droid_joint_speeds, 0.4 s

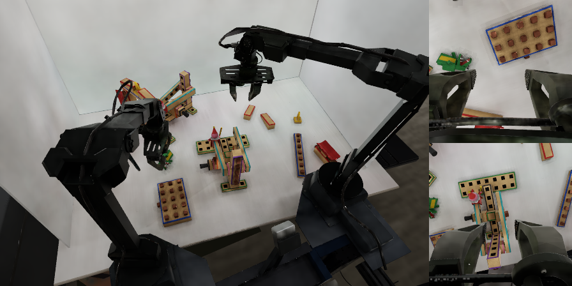R joints 31 -6 9 -8 79 54, 318 -122 322, 17 -5 -98, -37 -93 -2, 37. L joints -23 1 30 0 62 -87, 289 167 185, -4 2 -100, -90 44 5, 65. Camera -220 190 828, 60 -24 -76, -38 -92 -1

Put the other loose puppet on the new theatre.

[0.00, 0.00, 0.00, 0.00, 0.00, 0.00, 0.45, 0.37, 0.50, -0.38, -0.45, -0.12, -0.90, 0.04]
